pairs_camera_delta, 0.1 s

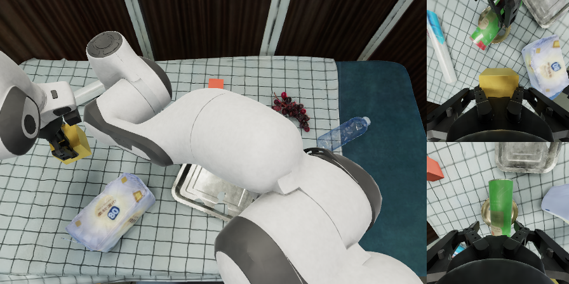R -202 -65 839, 0 36 93, -33 88 -34, 85. L -365 2 730, 1 39 92, 43 83 -36, 57. Camera 846, 0 -39 -92

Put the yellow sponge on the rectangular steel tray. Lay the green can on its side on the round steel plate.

R: position x=+31 y=-22 z=-64 rotation rx=-2.0 ry=+0.4 rz=-0.4 grip=+1 | L: position x=+10 y=+2 z=-1 rotation rx=-0.1 ry=+0.0 rz=+0.0 grip=-40
